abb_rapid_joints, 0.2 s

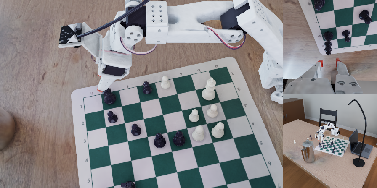R joints -2 40 -49 69 93, 333 19 87, 48 3 -87, -5 100 1, 24. Camera 212 268 511, 10 -46 -88, -99 -2 -11
MoveAbsJ [-2.3,40.4,-48.7,68.7,93.2], vmax, fine, tool0;
g_MoveTo 24.1;

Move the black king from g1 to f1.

MoveAbsJ [-1.8,40.6,-48.3,68.2,92.8], vmax, fine, tool0;
g_MoveTo 25.2;
